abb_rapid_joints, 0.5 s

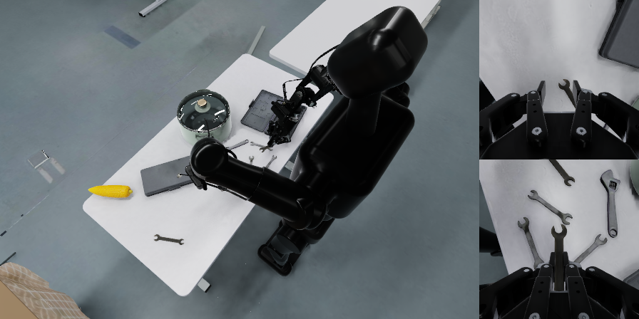R joints 73 -36 -22 98 -105 14 6, 307 -96 69, 16 51 -85, 95 -31 -1, 12. L joints -102 22 49 -90 -59 15 25, 345 204 91, 8 -6 -99, 97 -22 9, 43. Camera -53 507 1113, 34 -37 -86, -75 -66 -1
T_ROB_R: MoveAbsJ [73.3,-35.9,-22.3,98.2,-104.8,13.6,5.7], vmax, fine, tool0;
T_ROB_R: g_MoveTo 12.4;
T_ROB_L: MoveAbsJ [-102.4,21.8,49.1,-90.0,-59.2,14.8,25.1], vmax, fine, tool0;
T_ROB_L: g_MoveTo 43.3;

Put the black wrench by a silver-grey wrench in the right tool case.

T_ROB_R: MoveAbsJ [72.1,-44.9,-23.3,92.6,-110.4,8.6,16.3], vmax, fine, tool0;
T_ROB_R: g_MoveTo 0.0;
T_ROB_L: MoveAbsJ [-98.3,16.6,43.3,-83.4,-70.8,22.1,24.8], vmax, fine, tool0;
T_ROB_L: g_MoveTo 44.1;
